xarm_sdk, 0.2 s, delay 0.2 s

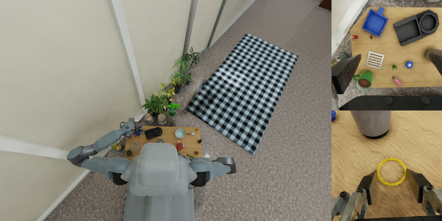R 225 -81 71, 50 50 -71, 71 -71 0, 48. L 344 230 330, 20 -4 -98, 2 -100 4, 101. Camera -4 -20 1557, 42 -1 -91, 2 -100 2
right.set_servo_cartesian([224.9, -81.1, 70.6, 179.8, -44.7, 45.1])
right.set_gripper_position(403)
left.set_servo_cartesian([343.6, 229.7, 330.1, 177.4, -11.2, 1.5])
left.set_gripper_position(850)

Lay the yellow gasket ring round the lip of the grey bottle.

right.set_servo_cartesian([188.3, -69.2, 143.6, 187.6, -44.1, 47.9])
right.set_gripper_position(377)
left.set_servo_cartesian([315.4, 185.2, 303.1, 165.3, -21.9, -16.5])
